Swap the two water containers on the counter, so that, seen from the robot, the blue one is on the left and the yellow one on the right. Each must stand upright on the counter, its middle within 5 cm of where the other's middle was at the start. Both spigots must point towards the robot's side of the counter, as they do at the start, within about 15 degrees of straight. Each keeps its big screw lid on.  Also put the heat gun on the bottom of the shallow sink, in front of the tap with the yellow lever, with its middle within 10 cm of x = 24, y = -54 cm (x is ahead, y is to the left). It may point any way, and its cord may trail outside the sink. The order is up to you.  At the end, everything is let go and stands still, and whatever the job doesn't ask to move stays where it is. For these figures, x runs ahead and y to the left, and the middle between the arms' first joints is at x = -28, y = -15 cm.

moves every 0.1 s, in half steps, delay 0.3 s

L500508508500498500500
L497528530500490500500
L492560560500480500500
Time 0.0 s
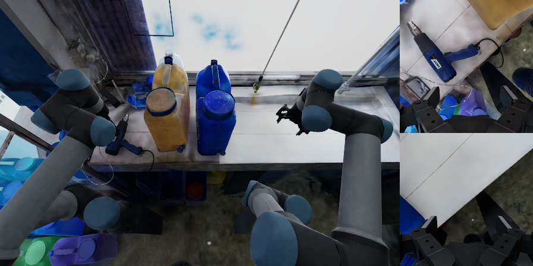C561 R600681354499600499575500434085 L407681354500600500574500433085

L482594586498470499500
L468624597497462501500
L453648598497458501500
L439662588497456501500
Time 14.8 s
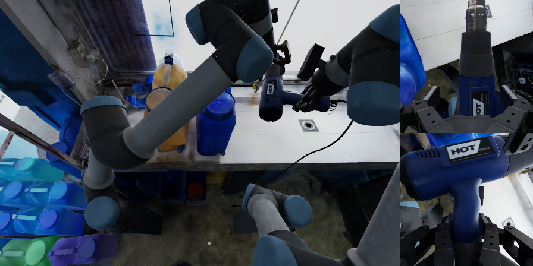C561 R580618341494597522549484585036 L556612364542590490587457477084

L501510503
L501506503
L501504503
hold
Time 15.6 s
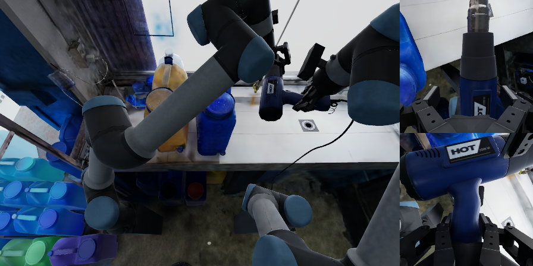C561 R580618342494597522549484585036 L557614364541590489588457477084

hold
hold
hold
hold
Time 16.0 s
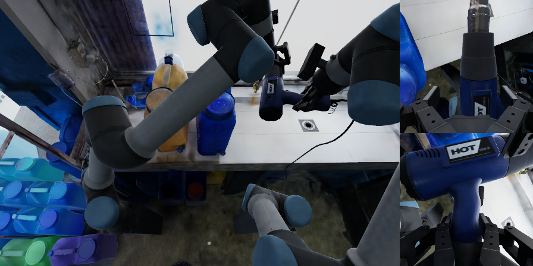C561 R580618342494597522549484585036 L557614364541591489588457477084

hold
hold
hold
hold
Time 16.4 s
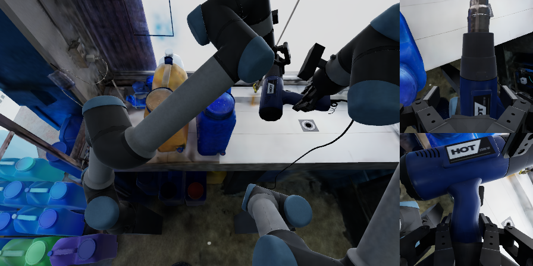C561 R580618342494597522549484585036 L557614364541591489588457477084

hold
hold
hold
hold
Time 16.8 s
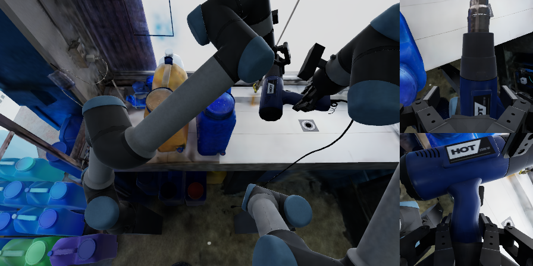C561 R580618342494597522549484585036 L557614364541591489588457477084

hold
hold
hold
hold
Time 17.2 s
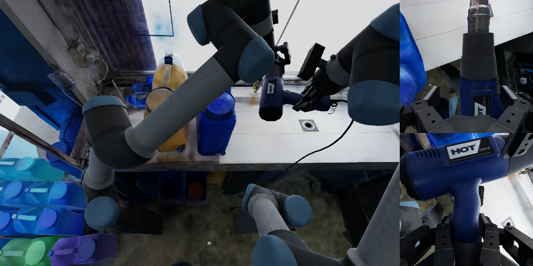C561 R580618342494597522549484585036 L557614364541591489588457477084

hold
hold
hold
hold
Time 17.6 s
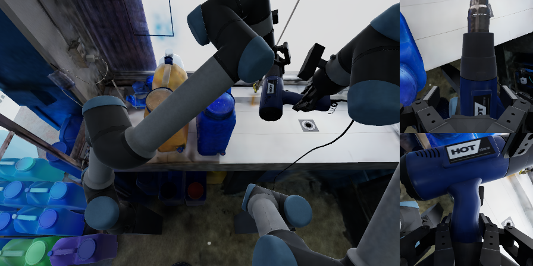C561 R580618342494597522549484585036 L557614364541591489588457477084

hold
hold
hold
hold
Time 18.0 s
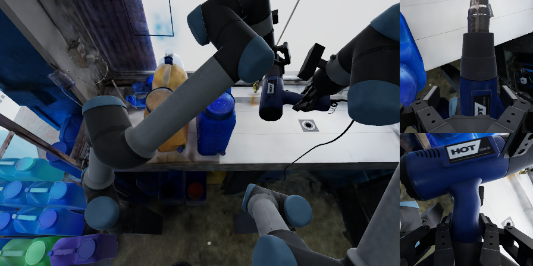C561 R580618342494597522549484585036 L557614364541591489588457477084

hold
hold
hold
hold
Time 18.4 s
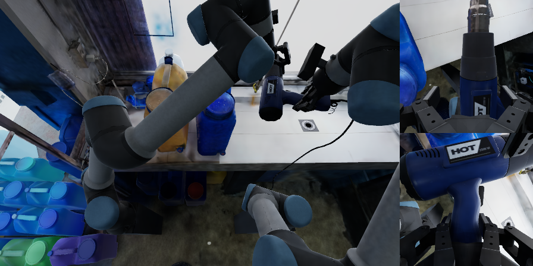C561 R580618342494597522549484585036 L557614364541591489588457477084

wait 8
L483508514501498503500
L434524551503494509500
L365548597509488519500
L293568627510484528500
L240584629510480535500
L319554578506488523500
